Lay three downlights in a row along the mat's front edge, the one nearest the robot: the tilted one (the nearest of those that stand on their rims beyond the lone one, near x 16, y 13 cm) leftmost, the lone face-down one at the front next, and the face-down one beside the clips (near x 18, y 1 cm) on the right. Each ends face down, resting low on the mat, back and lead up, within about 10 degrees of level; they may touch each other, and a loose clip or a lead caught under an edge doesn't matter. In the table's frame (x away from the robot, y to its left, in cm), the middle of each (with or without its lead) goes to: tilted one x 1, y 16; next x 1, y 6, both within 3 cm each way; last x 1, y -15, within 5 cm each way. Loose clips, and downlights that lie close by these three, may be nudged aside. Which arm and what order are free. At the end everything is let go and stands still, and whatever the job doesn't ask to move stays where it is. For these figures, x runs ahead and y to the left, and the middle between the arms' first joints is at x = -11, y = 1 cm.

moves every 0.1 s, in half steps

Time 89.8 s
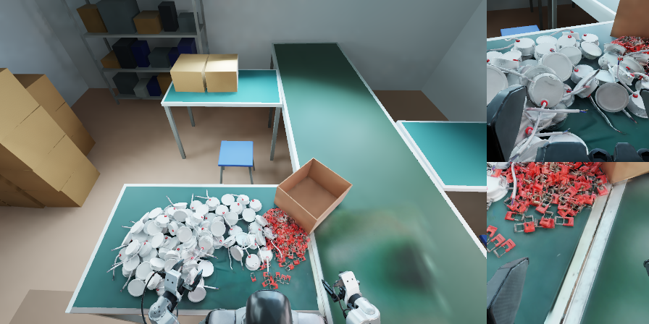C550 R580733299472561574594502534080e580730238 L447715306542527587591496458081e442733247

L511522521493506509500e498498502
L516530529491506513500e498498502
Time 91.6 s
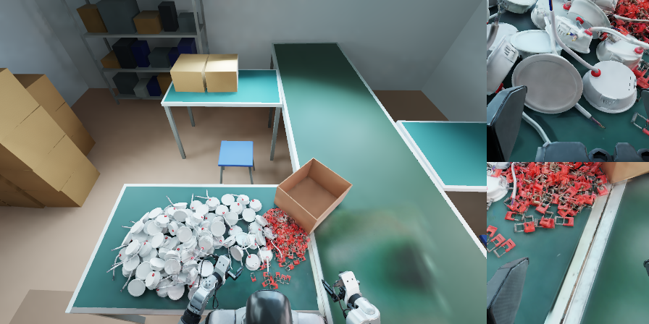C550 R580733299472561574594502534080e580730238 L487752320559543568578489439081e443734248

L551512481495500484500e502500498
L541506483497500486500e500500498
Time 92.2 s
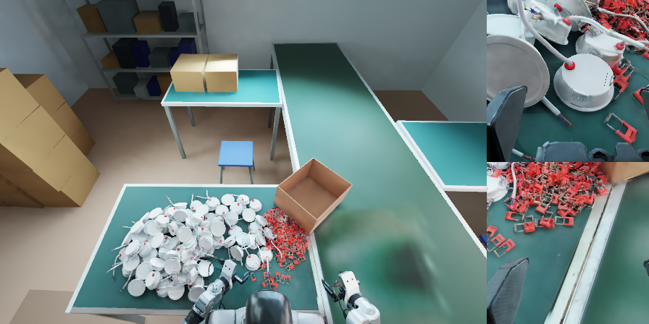C550 R580733299472561574594502534080e580730238 L493755316561543567578482441081e443734248

L506486500
L506488500
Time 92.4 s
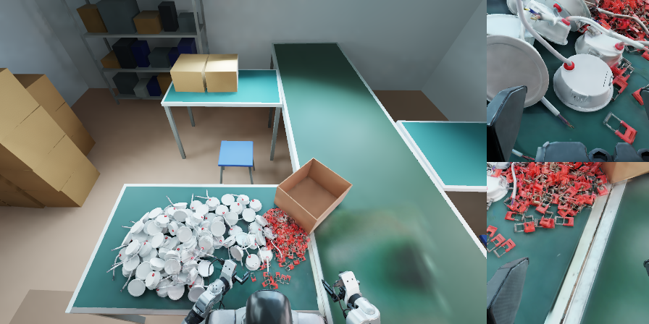C550 R580733299472561574594502534080e580730238 L493755316561542567578481441081e443734248

L506488502
L504490502
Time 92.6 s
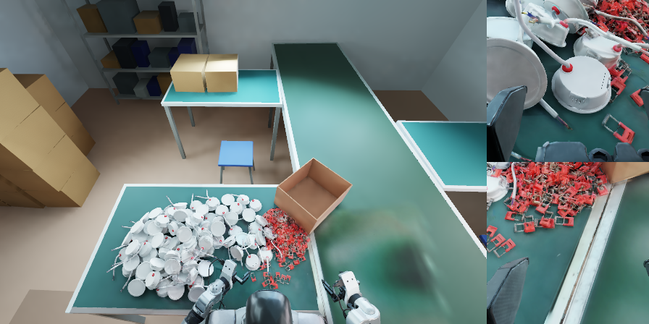C550 R580733299472561574594502534080e580730238 L494755316561542567578481440081e443734248

L504492502
L502494502
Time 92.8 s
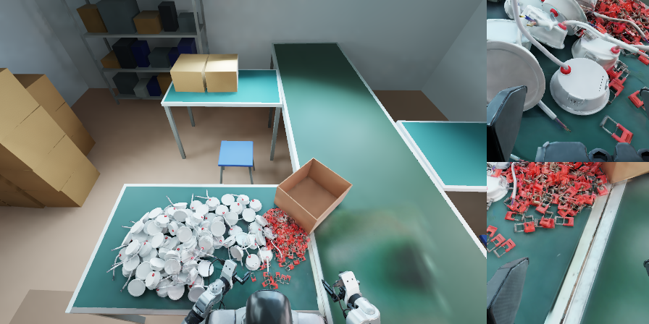C550 R580733299472561574594502534080e580730238 L494754316562541567578481440081e443734248

hold
hold
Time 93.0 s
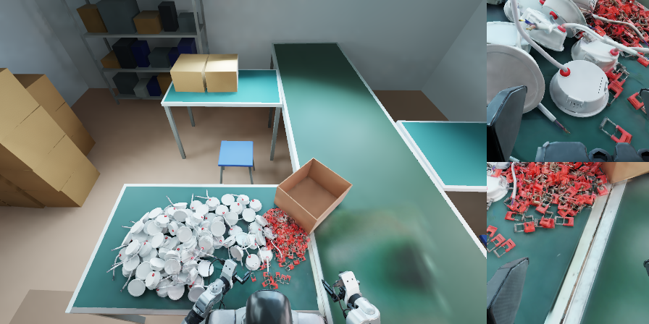C550 R580733299472561574594502534080e580730238 L494754317562540567578481440081e443734248

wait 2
L510506497502496502495
L518512497504492502495
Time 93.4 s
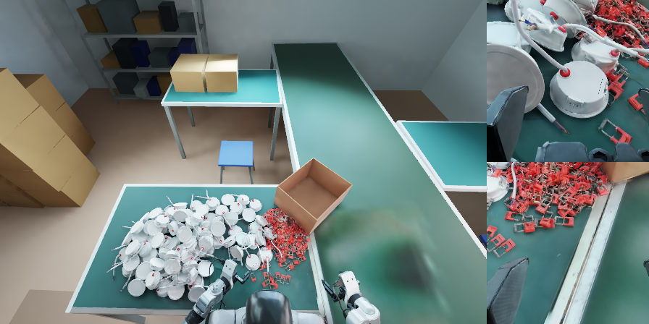C550 R580733299472561574594502534080e580730238 L495754316561540568578481441077e444735248

L528514496506488504500
L530514498508488505500
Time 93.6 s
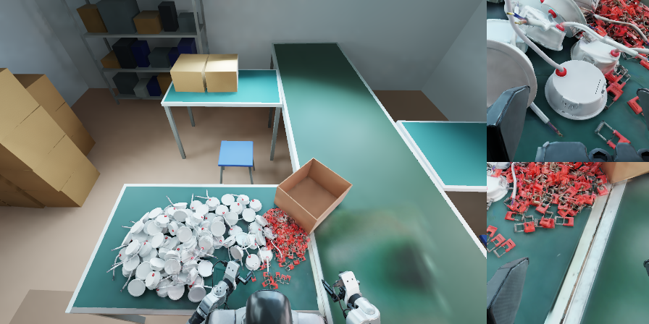C550 R580733299472561574594502534080e580730238 L497755316558539571581483444076e446737247

L532514500509488507500
L530514502509486509500
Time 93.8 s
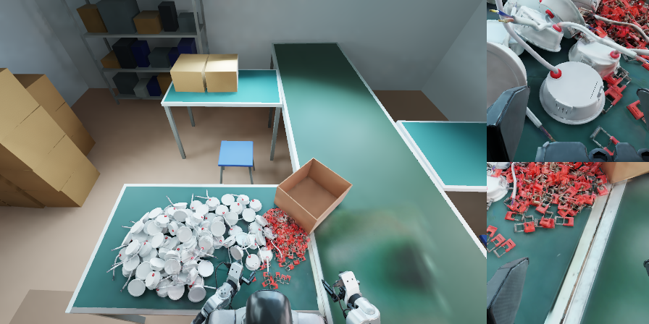C550 R580733299472561574594502534080e580730238 L500756317554539575583486447076e449739247

L528516506511486509500
L526520506509486511500
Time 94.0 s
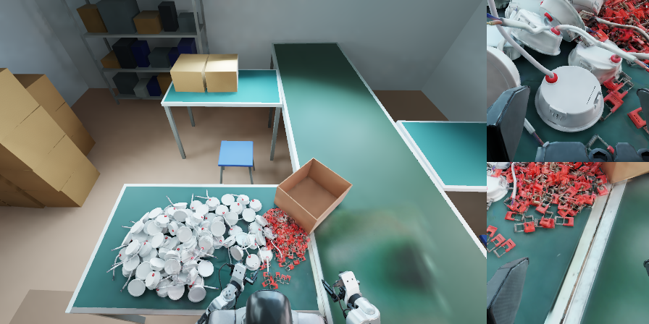C550 R580733299472561574594502534080e580730238 L502757317550538578586489450076e452742247

L521522513509484511500
L519520517509484509500
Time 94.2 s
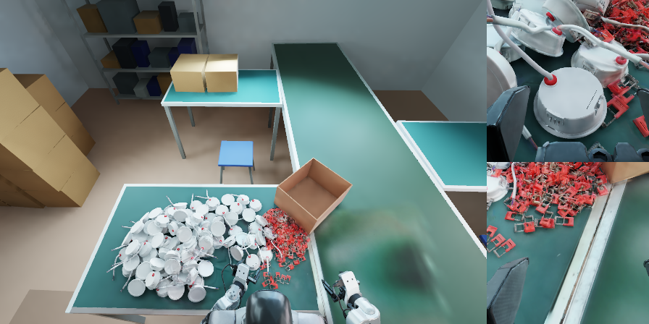C550 R580733299472561574594502534080e580730238 L504759319544537582589493455076e455744248

L515524517507486510500e523516514
L513524519507488508500e521514517
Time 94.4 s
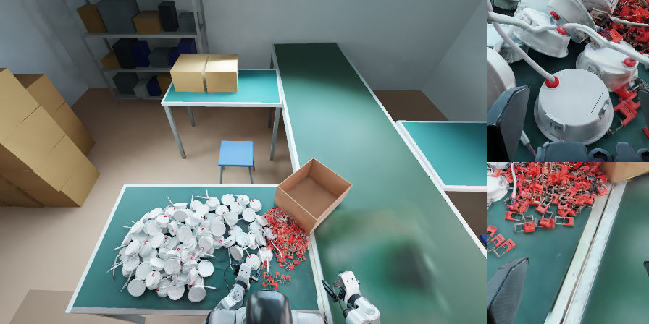C550 R580733299472561574594502534080e580730238 L504761321540536584591497459076e457745249

L513524517506490506500
L511524515506490504500
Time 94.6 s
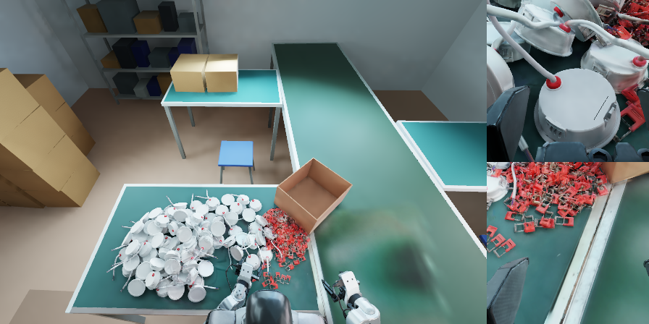C550 R580733299472561574594502534080e580730238 L505763323536536586592499462076e458746251

L509516509504494504500
L507514508502496504500
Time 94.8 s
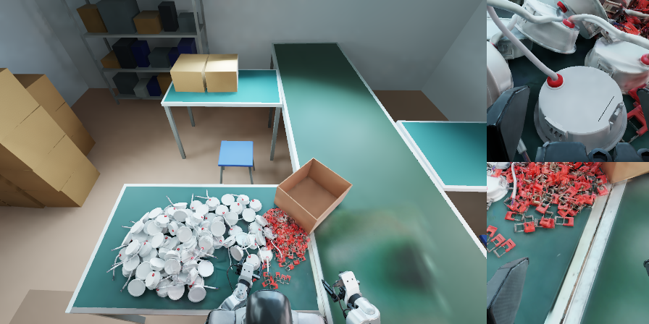C550 R580733299472561574594502534080e580730238 L505765324534536587593500464076e460747251

L509512509502496502500
L509514509
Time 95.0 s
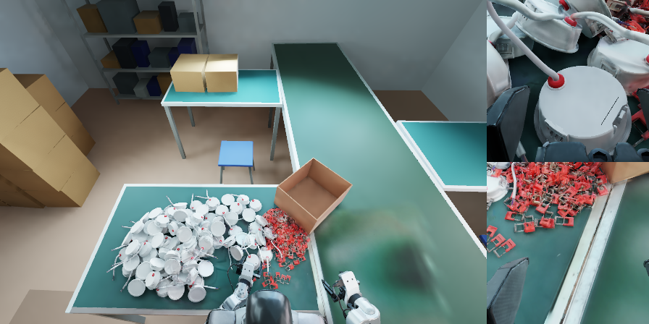C550 R580733299472561574594502534080e580730238 L505766325532536588594500466076e460747252

L506514506
L506512506502498500500
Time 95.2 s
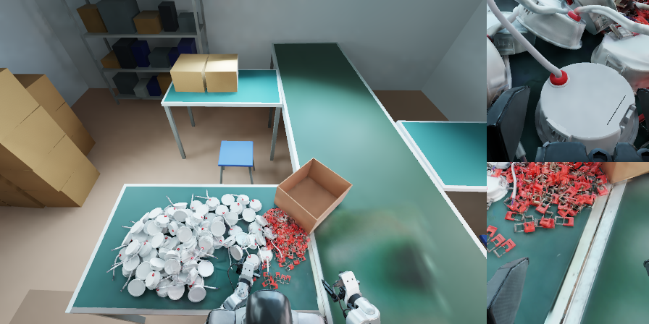C550 R580733299472561574594502534080e580730238 L504767326531536588594501467076e461748252

L508506503
L508500501502500500495
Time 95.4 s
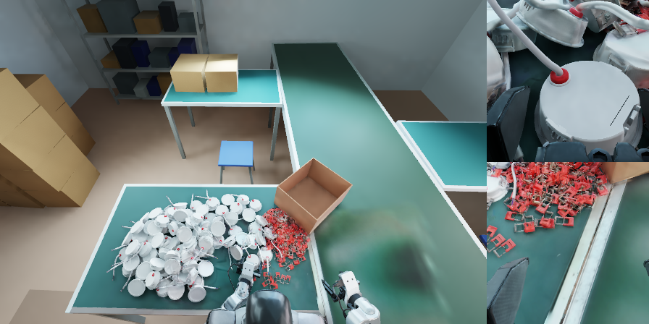C550 R580733299472561574594502534080e580730238 L505768326530536589595500468075e462748252

L508498497502502500495
L510496497
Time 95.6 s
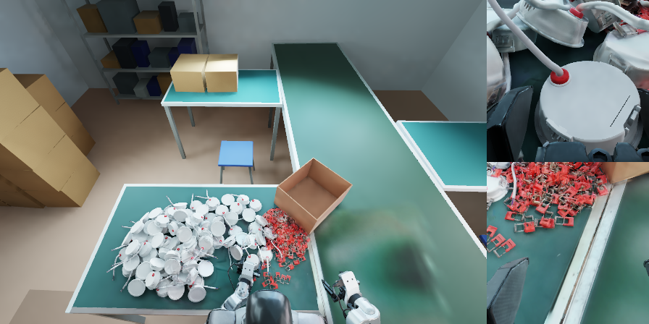C550 R580733299472561574594502534080e580730238 L505768326530536589595500468072e462748252

L510496497
L508498497
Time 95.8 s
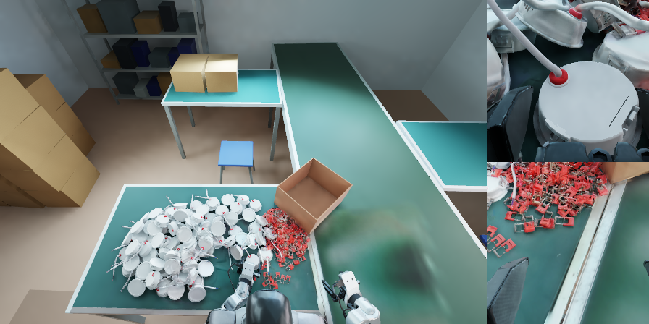C550 R580733299472561574594502534080e580730238 L505768326530535589595500468072e462748252

L508498497
L506498498502502500479
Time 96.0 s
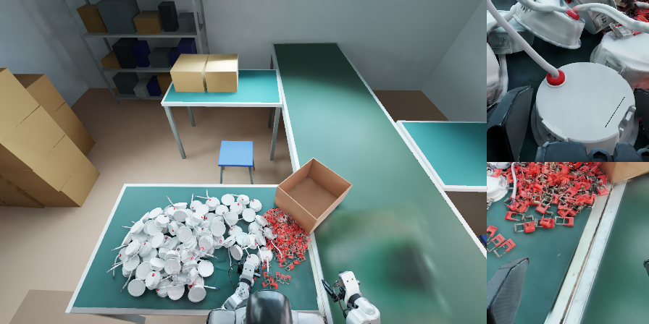C550 R580733299472561574594502534080e580730238 L505768326530535589594501467068e462748252

L504500498500502500479
L502500500500500500487
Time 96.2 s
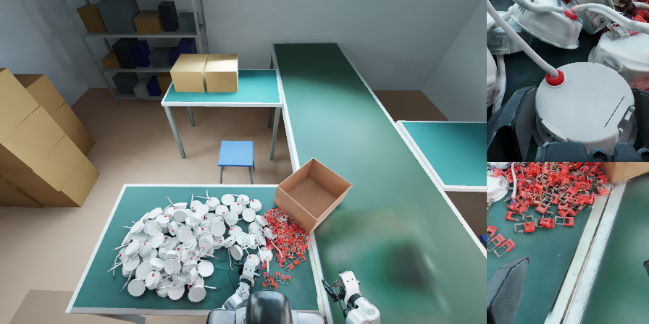C550 R580733299472561574594502534080e580730238 L506768326531535589594501467064e462748252

L500500500500500500487
L500500500500500500487
L498494494
L495488490500502498490
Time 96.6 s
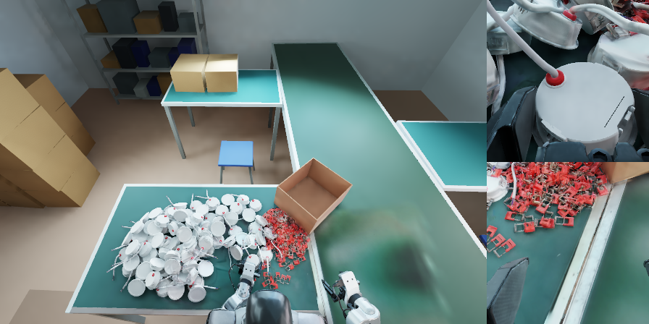C550 R580733299472561574594502534080e580730238 L506767325531535589594501467064e462748252

L493482486
L493482484502504496490
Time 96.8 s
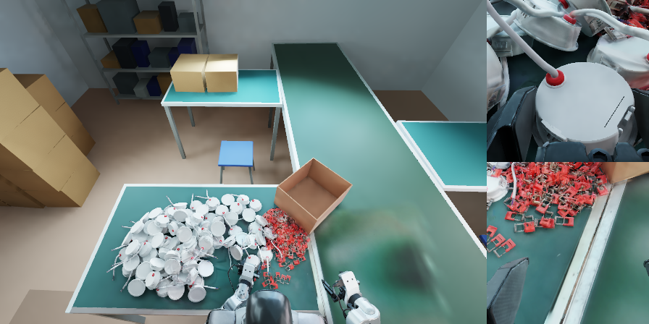C550 R580733299472561574594502534080e580730238 L505766324532534589594501466064e461747251

L495478490
L498474496
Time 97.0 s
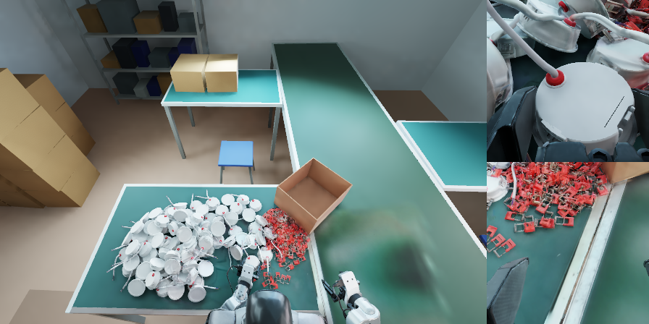C550 R580733299472561574594502534080e580730238 L505764323533533588594501465064e460747250

L500480500
L498492500
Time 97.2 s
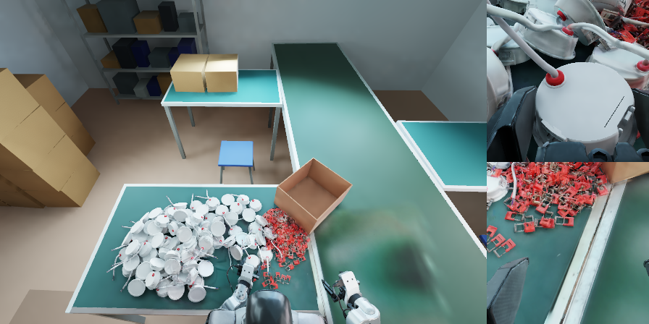C550 R580733299472561574594502534080e580730238 L505762323533533588594500465064e460747250

hold
hold
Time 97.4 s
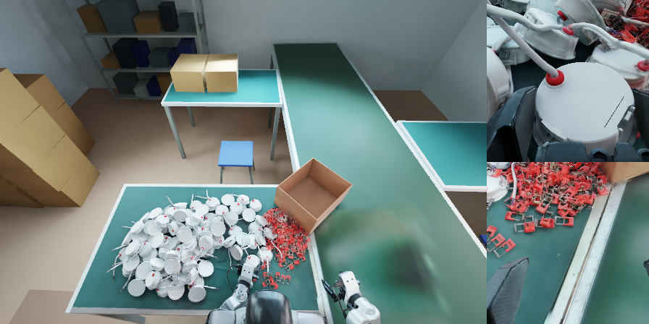C550 R580733299472561574594502534080e580730238 L505762323533533588594500465064e460747250

hold
R496508506500498500495 L493496490500500498490
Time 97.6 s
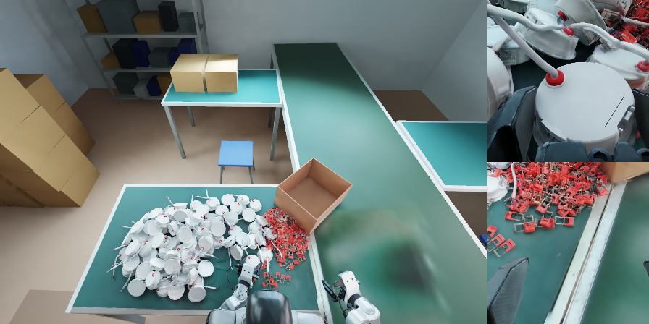C550 R580733299472561574594502534079e580730238 L505762323533533588594500465064e459747250

R493516511498498500495 L487494483500502496490
R489522515498496502500 L482492475500504494490
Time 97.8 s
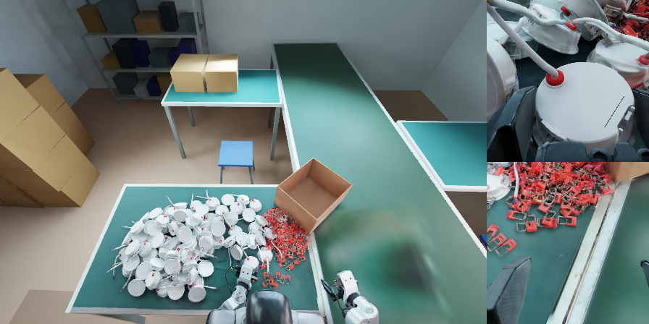C550 R579735300470562573593503536076e580731238 L503762321534534588593500464064e458745248

R487522515 L484490475501506492490
R489522517498498502500e500500498 L484490475502508494490
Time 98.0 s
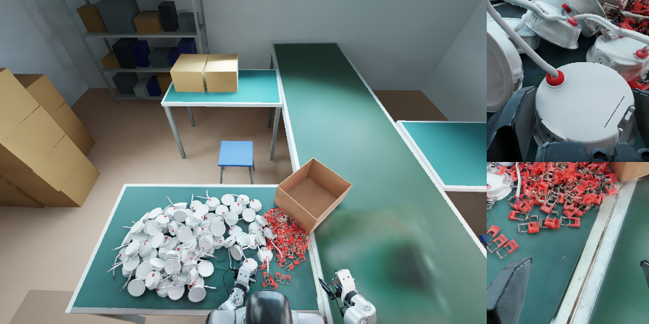C550 R578737301470562573593503536076e579731239 L501762319536533587593498462064e455743246

R487522517498498500500e502496496 L484490475502508494490
R481520515498492502500 L486490475502508494490
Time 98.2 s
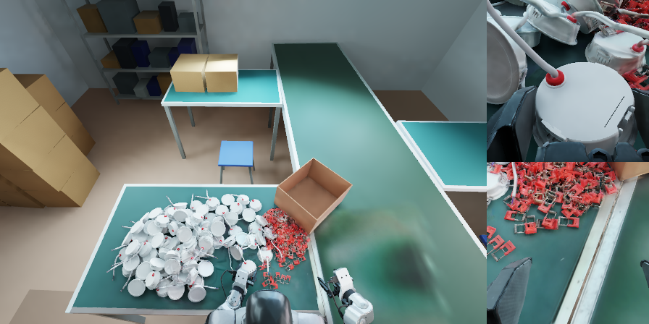C550 R577739303469562572593504536076e579731238 L500762317539533586592497460064e453741244

R483518515498494502500 L490492473502510494490
R483520515498494500500 L492492472502512496490
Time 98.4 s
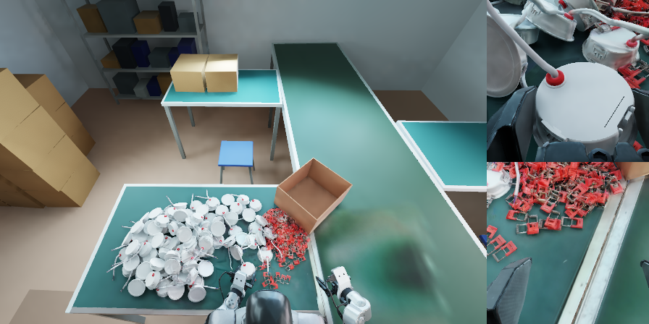C550 R576740304468563571592504538076e579731239 L499761314542532585590496457064e451739242

R481520515 L494492470502514496490
R481520515500494502500 L496494470502516498490
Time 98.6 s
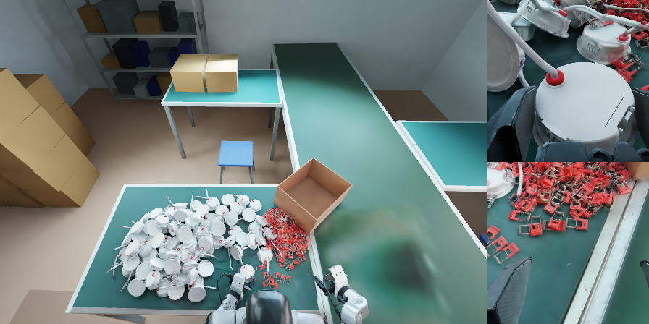C550 R574742305466563570592505540076e579732240 L499761311546532583588496453064e449736240

R481518513500494502500 L500496468502516498490
R483518513 L502496470502518500490
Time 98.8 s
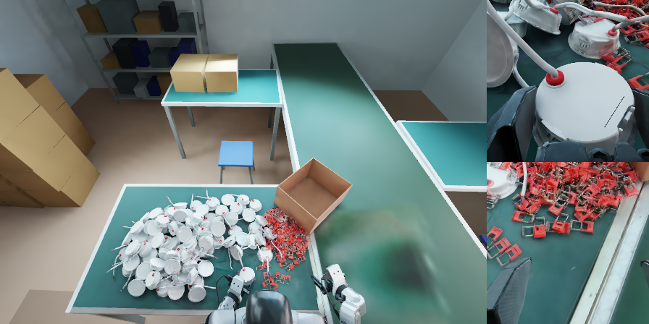C550 R572744306464563569591506542076e578733240 L499761309550532580585495448064e447734239

R481518513500496500500 L502500468502520500490
R479518513500494500500 L502502468502520502490
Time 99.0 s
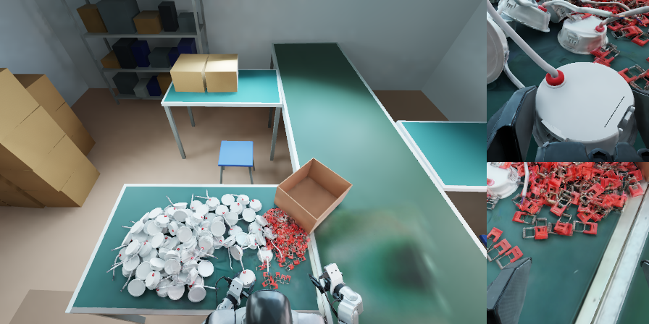C550 R571745307463563569590506543076e578734241 L499761306555532577582495443064e445732238

R479516515500494500500 L504504468502520502490
R479516513500494502500 L506504468500522504490
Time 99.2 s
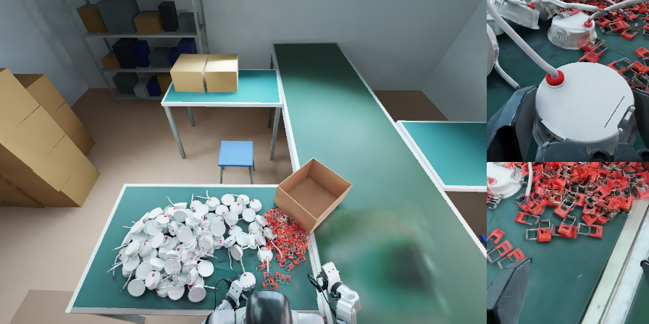C550 R569747308462563568589507544076e578734242 L500761303560532574578496438064e444730238

R477516514 L506504466500522504490
R477514514500494500500 L506506466500522504490
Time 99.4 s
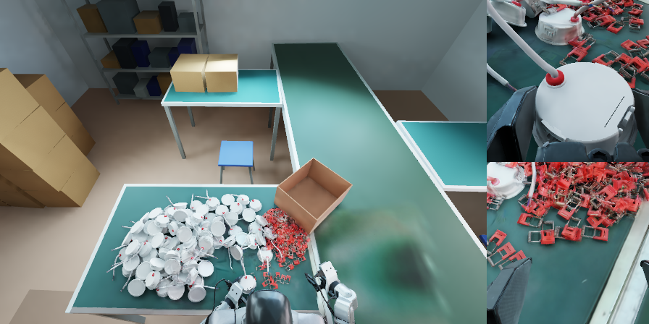C550 R567748309460563567589507546076e577735242 L500761300564532569574496433064e442728238

R477512514502494500500e500502506 L506508466500522502490
R475512512502494500500 L506512466500522502490
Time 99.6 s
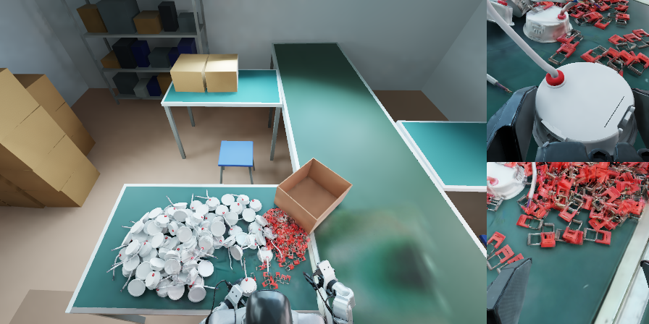C550 R566749310460563567588507546076e577736243 L501762298569532565570497428064e441726238

R473512512502492502500 L506514466500522504490
R471510512502492500500 L506518466498520504490
